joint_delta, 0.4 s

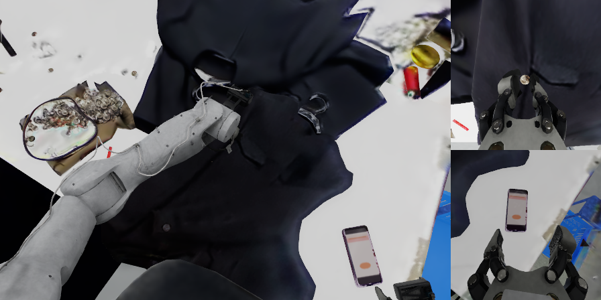R joints -73 11 37 -109 -28 -9 -7, 378 -386 114, 66 40 -64, 61 -78 15, 99. L joints 34 -71 -43 -64 45 24 -71, 571 183 67, 34 -2 -94, -7 -100 -1, 17. Camera 189 1 1012, 32 17 -93, 47 -88 0

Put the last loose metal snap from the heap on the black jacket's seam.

R500500500500500500500501 L503453509588499470565483
